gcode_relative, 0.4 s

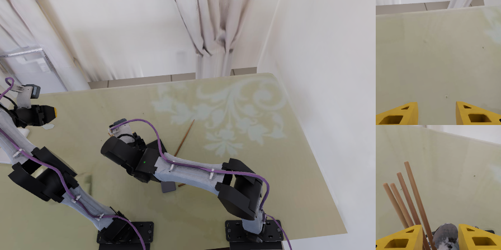R 278 214 209, 77 39 -51, 45 -89 0, 24. L 368 479 255, 66 -31 -68, -20 -95 24, 26. Camera -93 -16 915, 51 2 -86, -1 -100 -2

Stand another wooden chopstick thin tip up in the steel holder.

T1 G91 G1 X-15.0 Y-25.6 Z15.7 A-3.2 B5.7 C-3.0 S24.5
T2 G91 G1 X5.2 Y-13.1 Z-11.1 A2.6 B5.2 C1.8 S27.0
